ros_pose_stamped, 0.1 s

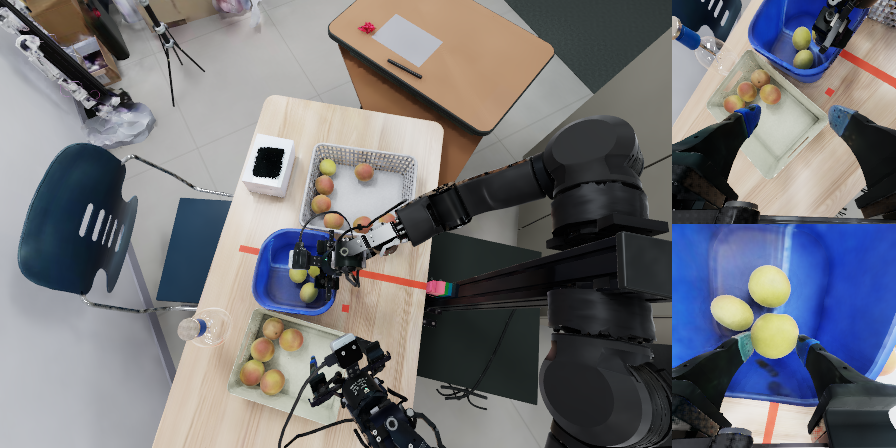R 382 18 64, 35 6 -93, 15 -99 0, 46. L 309 191 187, 53 -41 -75, -77 -60 -22, 77. Camera 314 132 850, 6 -29 -95, -98 -20 0
right_pose: {position: {x: 0.3816, y: 0.0180, z: 0.0638}, orientation: {x: -0.981, y: -0.073, z: -0.180, w: 0.016}}
right_gripper: {position: 0.0458}
left_pose: {position: {x: 0.3092, y: 0.1906, z: 0.1870}, orientation: {x: 0.823, y: -0.443, z: 0.351, w: 0.057}}
left_gripper: {position: 0.0774}

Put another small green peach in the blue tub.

right_pose: {position: {x: 0.3816, y: 0.0180, z: 0.0637}, orientation: {x: -0.981, y: -0.073, z: -0.180, w: 0.016}}
right_gripper: {position: 0.0216}
left_pose: {position: {x: 0.3093, y: 0.1908, z: 0.1870}, orientation: {x: 0.823, y: -0.442, z: 0.352, w: 0.056}}
left_gripper: {position: 0.0783}
